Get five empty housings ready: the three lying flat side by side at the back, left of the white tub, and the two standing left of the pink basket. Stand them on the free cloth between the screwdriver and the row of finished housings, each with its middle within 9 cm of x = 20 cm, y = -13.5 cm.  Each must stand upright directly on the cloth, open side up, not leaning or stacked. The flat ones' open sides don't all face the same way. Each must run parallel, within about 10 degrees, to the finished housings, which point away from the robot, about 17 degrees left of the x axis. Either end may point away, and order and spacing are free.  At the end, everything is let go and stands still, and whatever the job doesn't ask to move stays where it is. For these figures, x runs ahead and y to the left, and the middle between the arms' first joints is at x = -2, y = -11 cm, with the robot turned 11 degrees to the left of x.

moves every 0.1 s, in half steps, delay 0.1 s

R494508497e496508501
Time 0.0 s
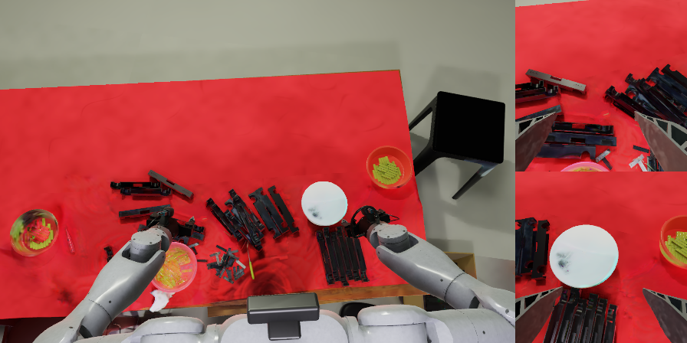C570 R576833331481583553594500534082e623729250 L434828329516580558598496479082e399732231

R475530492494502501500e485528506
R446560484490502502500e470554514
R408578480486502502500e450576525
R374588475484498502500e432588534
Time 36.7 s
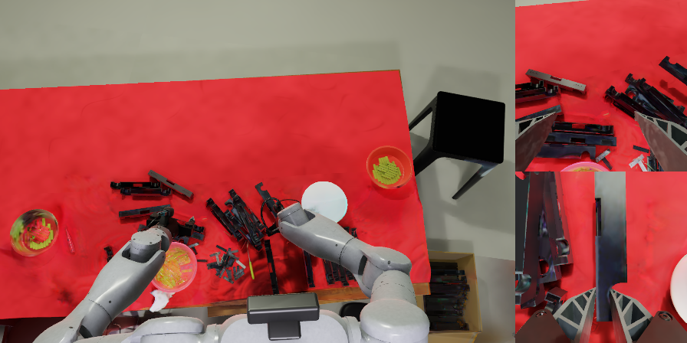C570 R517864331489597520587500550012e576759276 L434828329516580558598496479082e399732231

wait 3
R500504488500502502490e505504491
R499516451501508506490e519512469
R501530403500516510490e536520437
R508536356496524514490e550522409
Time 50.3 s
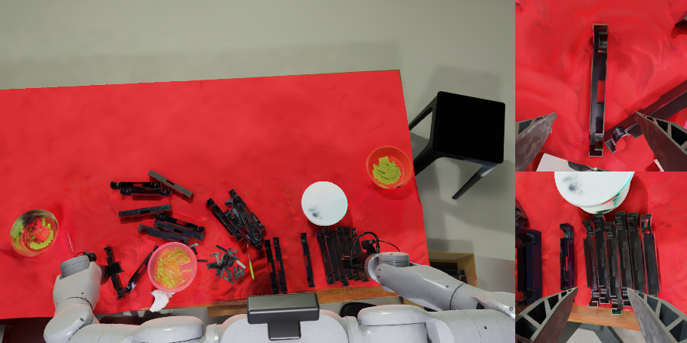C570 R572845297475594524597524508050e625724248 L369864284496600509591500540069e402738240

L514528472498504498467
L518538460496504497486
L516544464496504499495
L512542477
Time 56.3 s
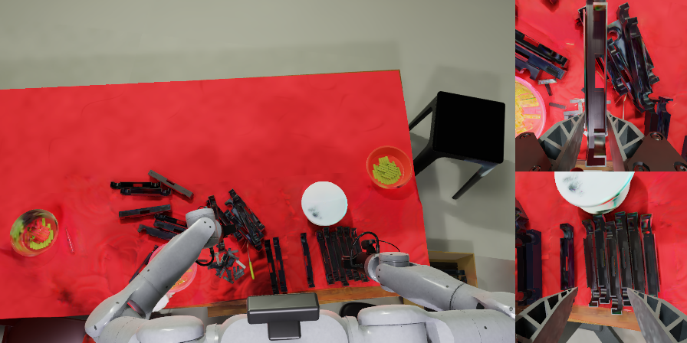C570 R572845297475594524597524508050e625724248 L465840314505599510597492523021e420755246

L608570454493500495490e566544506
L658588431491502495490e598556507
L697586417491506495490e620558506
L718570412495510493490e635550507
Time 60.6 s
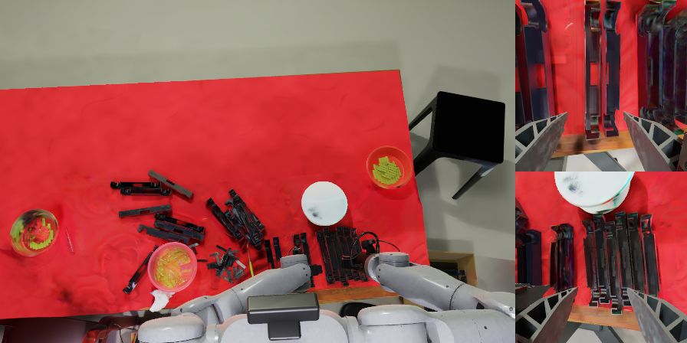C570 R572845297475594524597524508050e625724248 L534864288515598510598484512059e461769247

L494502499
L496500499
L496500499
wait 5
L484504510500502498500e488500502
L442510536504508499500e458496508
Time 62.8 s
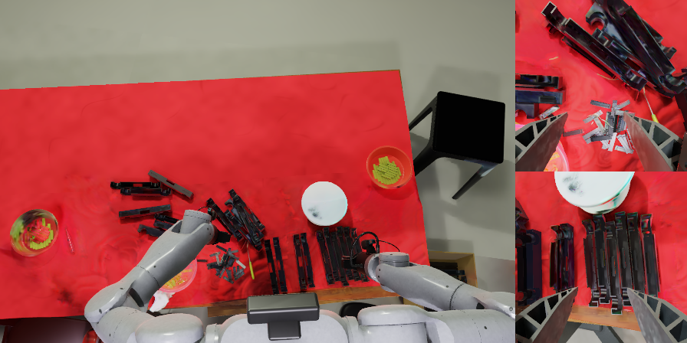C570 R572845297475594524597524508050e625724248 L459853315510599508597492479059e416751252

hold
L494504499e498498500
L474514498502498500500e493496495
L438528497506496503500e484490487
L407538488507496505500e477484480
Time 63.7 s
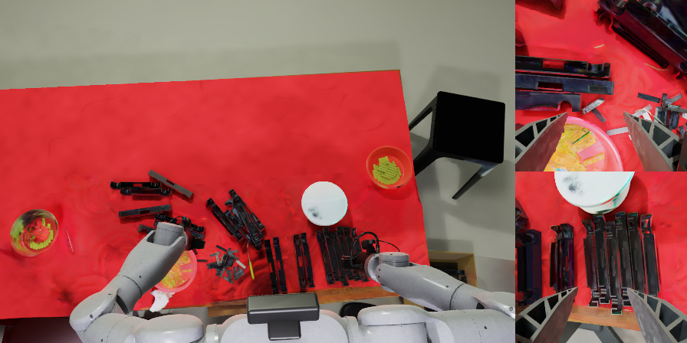C570 R572845297475594524597524508050e625724248 L430863312507598518597498476059e409745246

L347522428501520508500e466464471
L351512416497524510500e468462473
L366504409493526507500e471464475
L381496405487526506500e475466478
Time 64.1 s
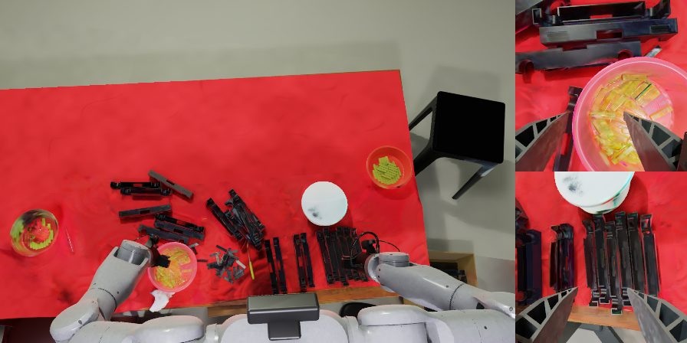C570 R572845297475594524597524508050e625724248 L403865297506598517591501459059e403739241

L398492412485522506500e480472483
L424490430489516504500e486478488
L454492455493510503500e491486493
L481498477496504501500e496494497
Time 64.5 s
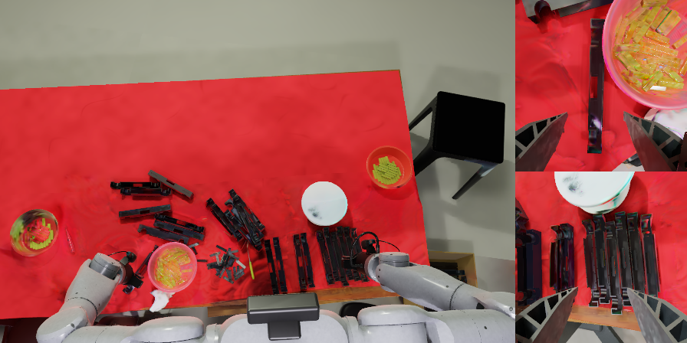C570 R572845297475594524597524508050e625724248 L388864284505599509586500448059e400734239

L495500493
hold
hold
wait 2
L498508502496500501460
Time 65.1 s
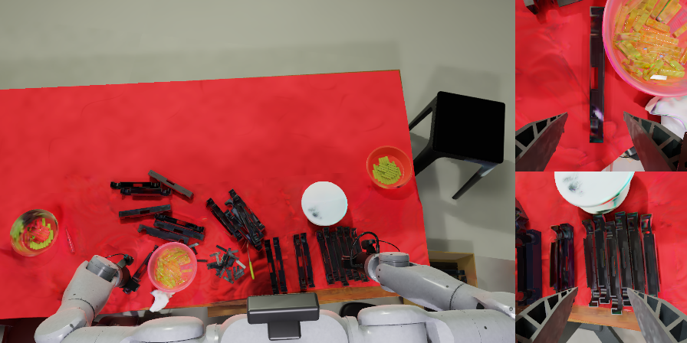C570 R572845297475594524597524508050e625724248 L387864283505600508585500448059e400734239

L497516506493500503460
L502532512487500506467
L502542514482500509487
L505544519489500506500
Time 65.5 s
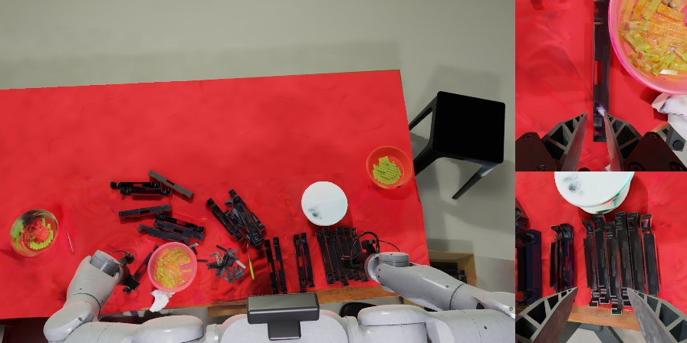C570 R572845297475594524597524508050e625724248 L385869284500600499585499448014e404739244

L506542515493500503500
L503536507
L505530505
L504520501
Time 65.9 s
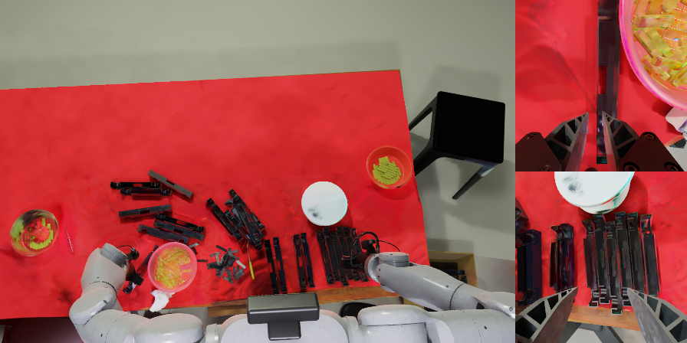C570 R572845297475594524597524508050e625724248 L385876285499600496585499448014e411746250

L504512501
L506506501500500500486
L506504501500500500486
L504502501
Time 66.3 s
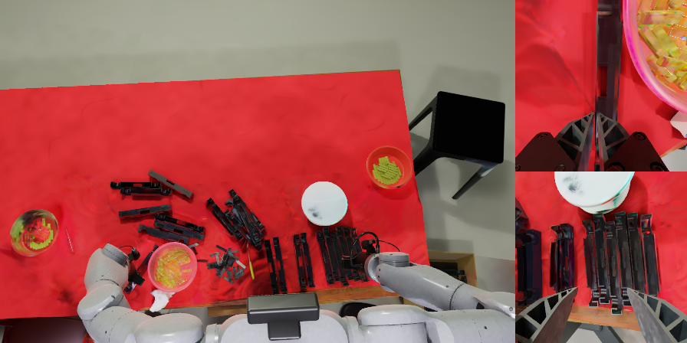C570 R572845297475594524597524508050e625724248 L386877285499600496585499448001e413748252

L504502501
L504502501
hold
L500500502
L495496505
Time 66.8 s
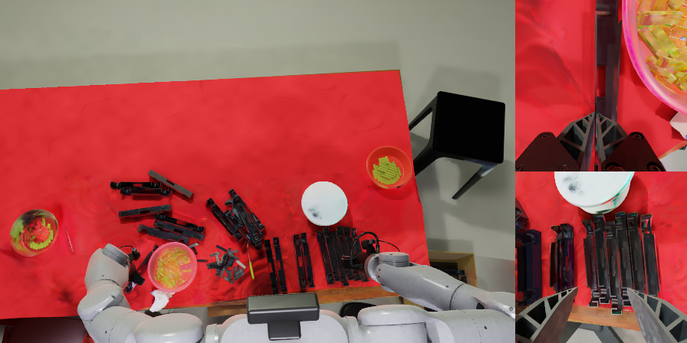C570 R572845297475594524597524508050e625724248 L386877285498600496586499448001e413748252

L489490508
L484484512
L483468507
L485454504
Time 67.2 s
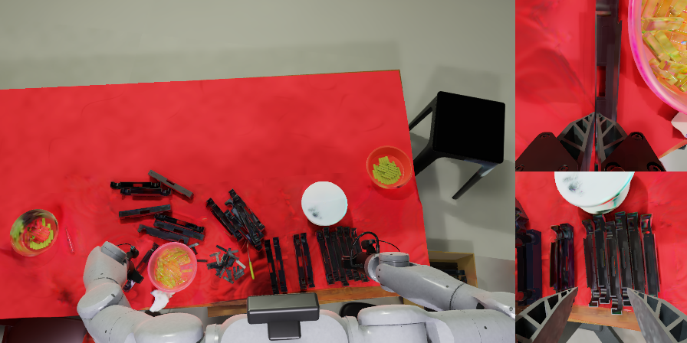C570 R572845297475594524597524508050e625724248 L384874287499600495585499448001e411746251

L491442503
L494438501
L496436501
L494436499
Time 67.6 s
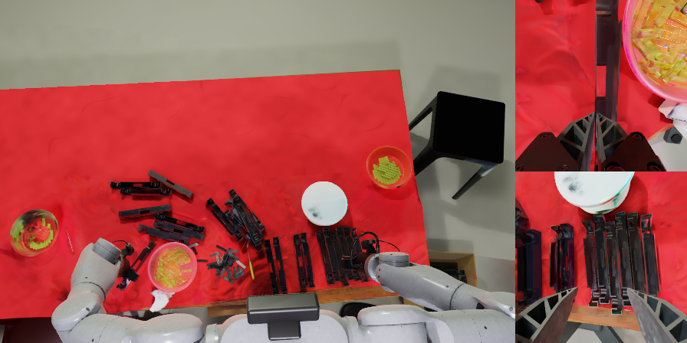C570 R572845297475594524597524508050e625724248 L384863287499600495586499448001e402737246

L494448501
L494460501
L496478501
L496490501
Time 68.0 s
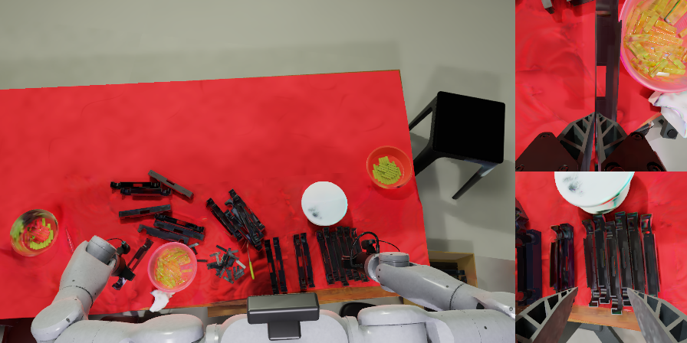C570 R572845297475594524597524508050e625724248 L384855287499600496585499448001e398731243

L496496499
L496498499
L496498501
L496498501
L496498501
hold
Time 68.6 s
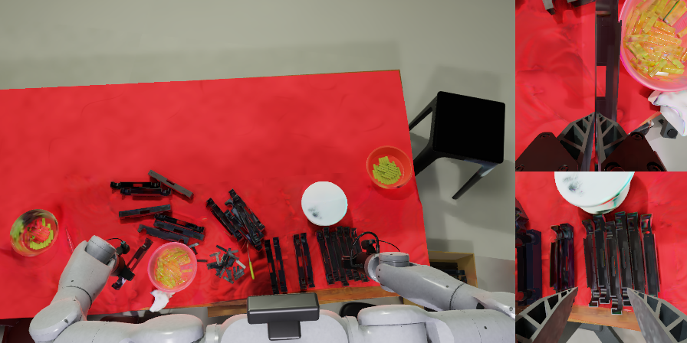C570 R572845297475594524597524508050e625724248 L383855287499600496585499448001e398730242

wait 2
L503500505e500500500
L512504514504498501499e502504500
L528508531510494500499e504508503
L550514542512490498499e507514505
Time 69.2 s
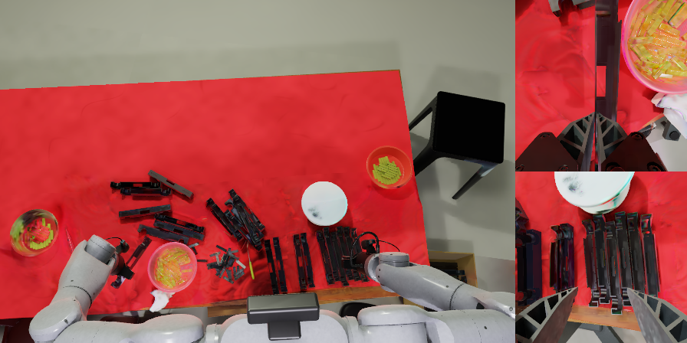C570 R572845297475594524597524508050e625724248 L384855290498600499587502450001e398731243

L561516550512488498499e511520508
L574514558514486498499e515524508
L581512563515482496499e517526509
L592510559513480496499e519528511
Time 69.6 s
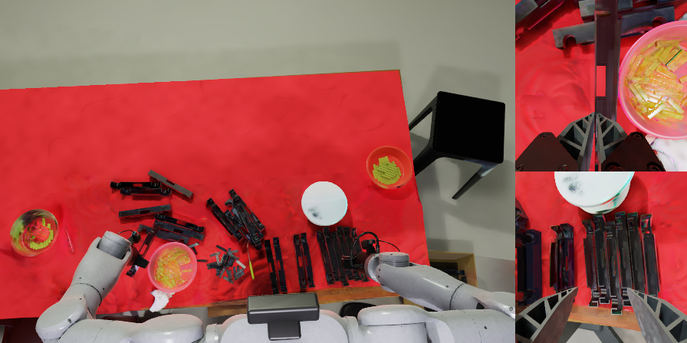C570 R572845297475594524597524508050e625724248 L396857301497600509592506461001e400734244

L595508555510480498499e521530511
L604504550509480495499e524532514
L607500543505480495499e524532514
L610496533501482496499e526532514
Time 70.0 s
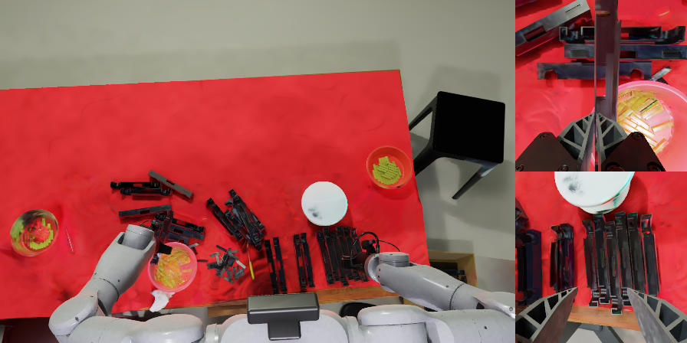C570 R572845297475594524597524508050e625724248 L413859310495599513597508477001e405740246

L613490528499482496499e528532514
L615486518497486493499e528530512
L612482509493490493499e528530512
L609478501491492495499e530528513
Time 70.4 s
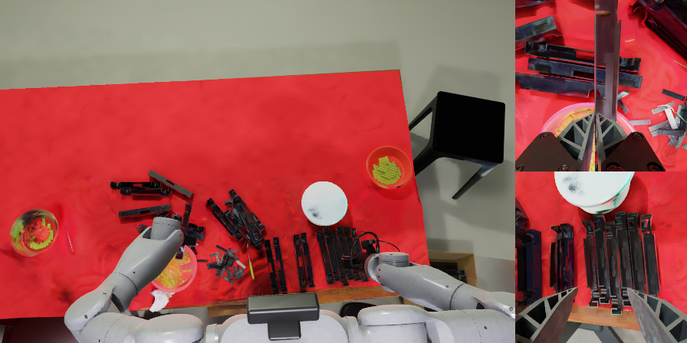C570 R572845297475594524597524508050e625724248 L433856313496599509599505489001e410746249

L606474496491496495499e530526513
L600472493491500495499e528524512
L592470494491502495499e528522512
L584470493491504495499e527520510
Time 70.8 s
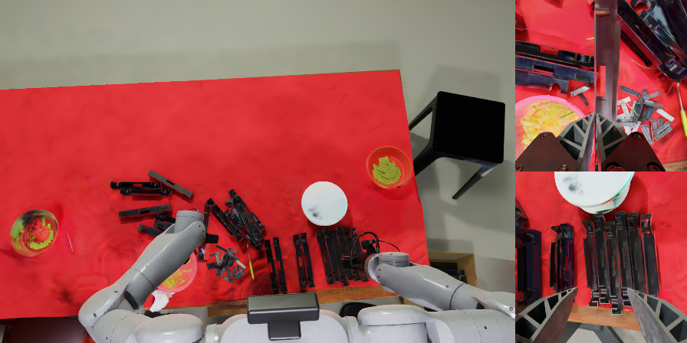C570 R572845297475594524597524508050e625724248 L451851310497600501600503491001e415751251

L574470493493506495499e525518510
L563472496495508495499e521514507
L551476498497506495499e517512507
L539482498499504496499e514508504
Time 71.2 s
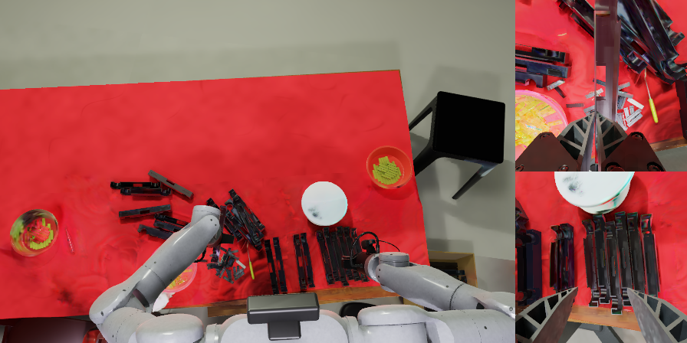C570 R572845297475594524597524508050e625724248 L462846309499600496599500487001e419753252

L527488498e510506503
L516496498e506504503
L510498500
L506500501
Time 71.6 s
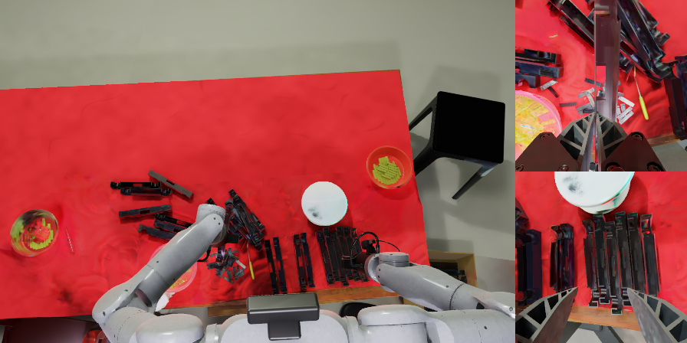C570 R572845297475594524597524508050e625724248 L464845309500600496599500487001e420754253

L506500501
L506500501
L506500499
L506500499
L504500499
hold
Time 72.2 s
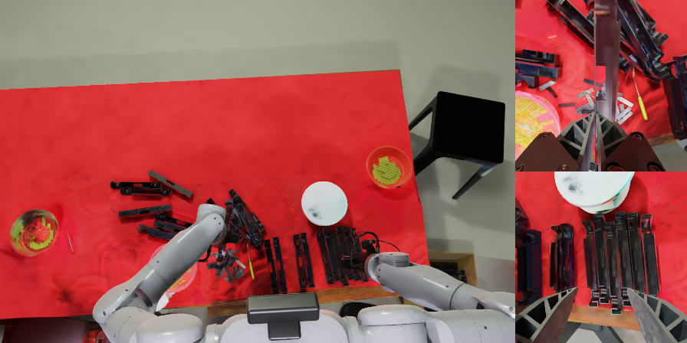C570 R572845297475594524597524508050e625724248 L465845309500600496599499486001e421754253

hold
L515506496498498500499e509506505
L552526488498492498499e531518511
L601550475497486495499e560534515
L644562457495482495499e586542517
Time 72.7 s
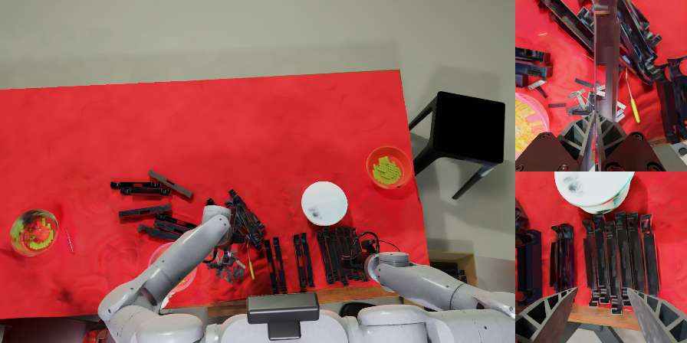C570 R572845297475594524597524508050e625724248 L475850307502600495600497493001e427757254

L670562447496480497499e606544520
L679550439496482499499e616536520
L672536437497484504499e619528516
L650520444501486504499e609516513
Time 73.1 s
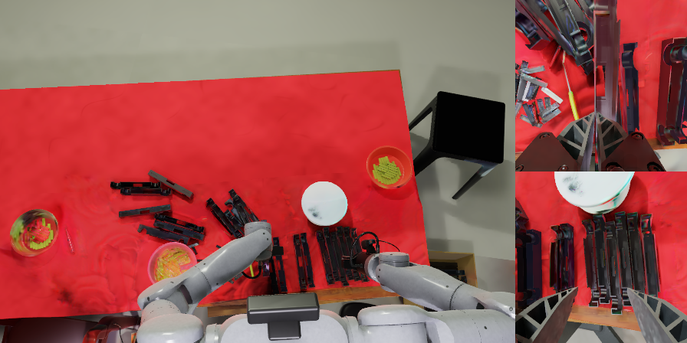C570 R572845297475594524597524508050e625724248 L508860296503600494600498508001e446764257

L616508455503490505499e586508507
L567502472502494502499e552502504
L526500490e522500501
hold
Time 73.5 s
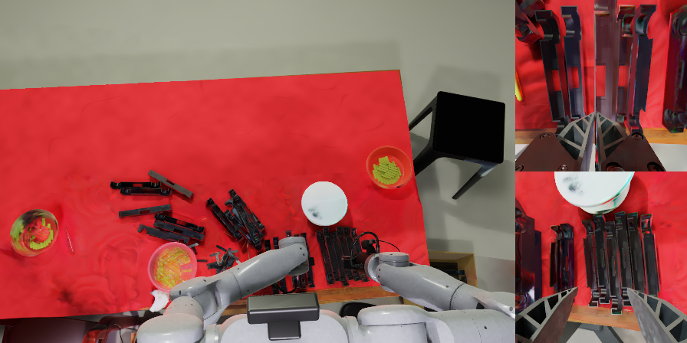C570 R572845297475594524597524508050e625724248 L525861290502600496599498513001e459766259

hold
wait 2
L498514502
L500528500
L500542500
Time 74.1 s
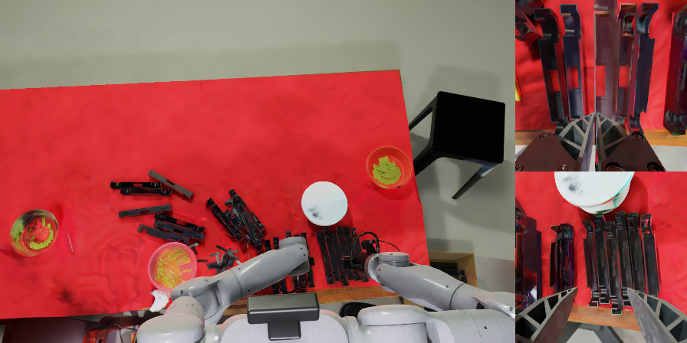C570 R572845297475594524597524508050e625724248 L524864290502600496599499514001e461766259

L500550498
L498548498
L498542498
L498530498
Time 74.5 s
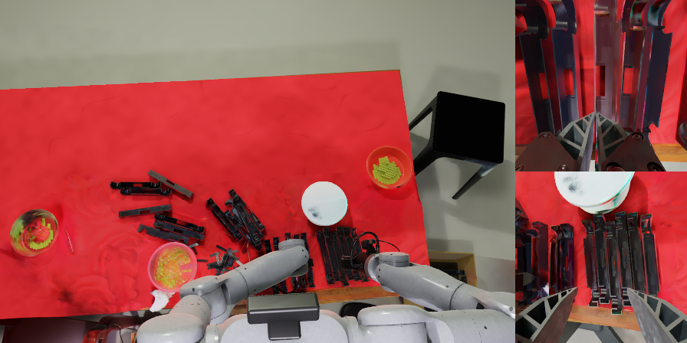C570 R572845297475594524597524508050e625724248 L525873290502600496599499514001e466765260

L498524498
L500516500
L500510500
L500504500500502500514
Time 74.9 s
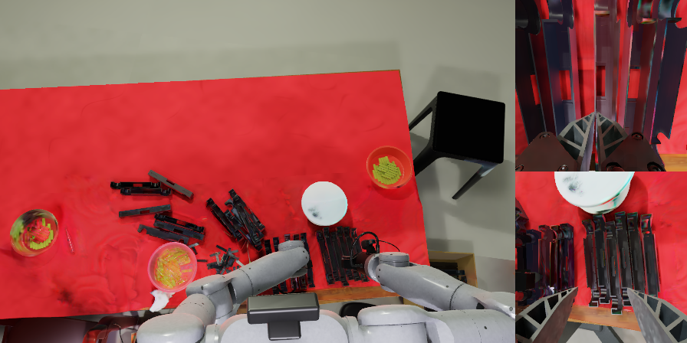C570 R572845297475594524597524508050e625724248 L524877290502600496599499514001e469765260

L500502498500502500507
hold
hold
hold
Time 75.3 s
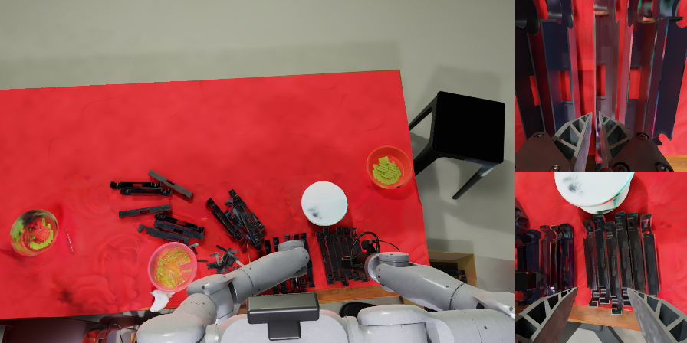C570 R572845297475594524597524508050e625724248 L524877290501600496599499513007e469765260

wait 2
L500492500
L500484500
L498474500
L496468499
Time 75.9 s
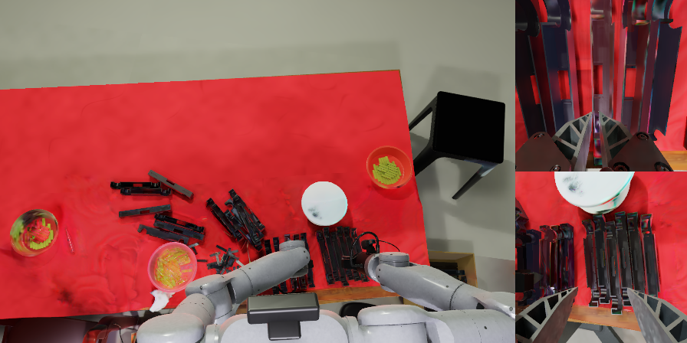C570 R572845297475594524597524508050e625724248 L525874290501600496599499512006e467765260

L496456499500498500540
L492446499500498500540
L494466499500498500540
L496490501500500500540
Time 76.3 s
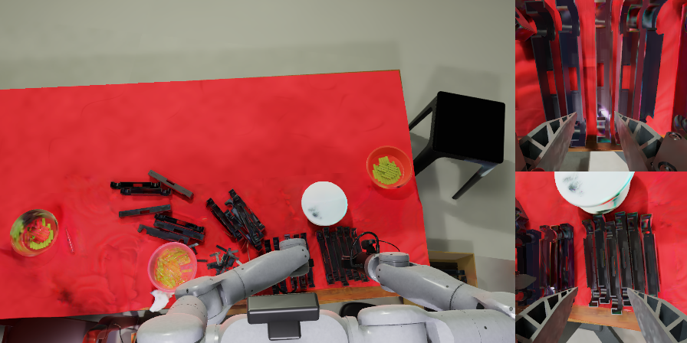C570 R572845297475594524597524508050e625724248 L524865290501600496599499513051e462766259

L496500499500500500531
L496500499500500500515
hold
hold
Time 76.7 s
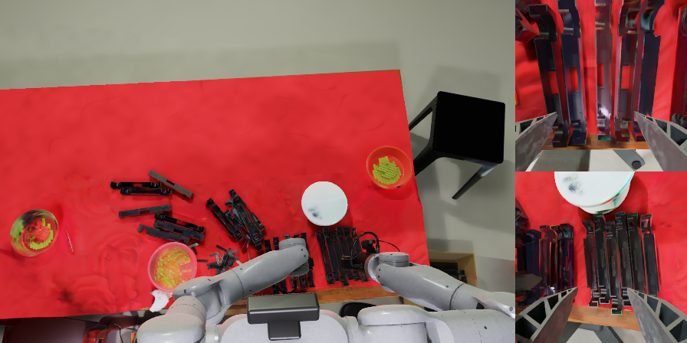C570 R572845297475594524597524508050e625724248 L524865290501600496599499512081e461766259

hold
L498496502e494500501
L495484509505498497500e477498503
L487466516509498493500e455496503
L479452517509500491500e437492504
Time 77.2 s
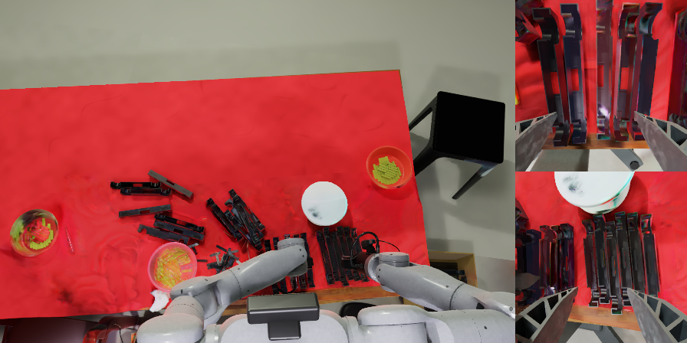C570 R572845297475594524597524508050e625724248 L523862291504600499599496514081e456765259

L476440510509500491500e428488505
L475432504509500491500e424484505
L477430492507500491500e425480503
L476436484505502491500e431478502
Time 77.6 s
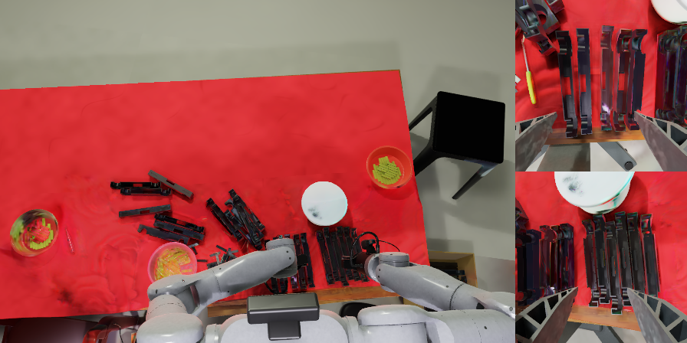C570 R572845297475594524597524508050e625724248 L519849292510599504598489514081e443763260

L480448483505502493500e445480500
L486466488e466486499
L495486493e486494500
L498496498
